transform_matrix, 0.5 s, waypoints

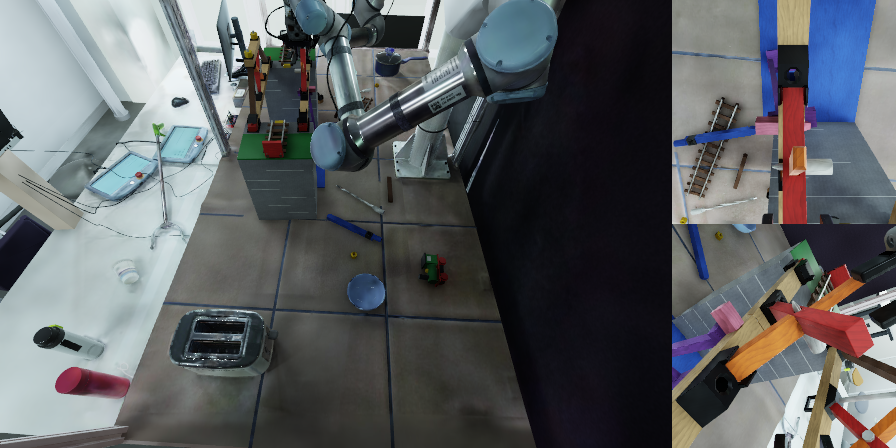R 612 -84 440, 31 81 -50, 46 33 82, 26. L 554 6 506, 3 -42 -91, 100 8 0, 34. Camera 384 1118 1019, 2 -57 -82, -100 -5 1
right matrix: -0.830 0.463 0.311 0.612 0.487 0.329 0.809 -0.084 0.272 0.823 -0.499 0.440; gripper: 0.026
left matrix: -0.072 0.997 0.031 0.554 0.902 0.078 -0.424 0.006 -0.425 -0.002 -0.905 0.506; gripper: 0.034

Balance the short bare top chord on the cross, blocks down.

right matrix: -0.813 0.481 0.329 0.616 0.518 0.339 0.785 -0.104 0.266 0.809 -0.525 0.445
left matrix: -0.071 0.997 0.032 0.554 0.902 0.078 -0.425 0.006 -0.426 -0.001 -0.905 0.508
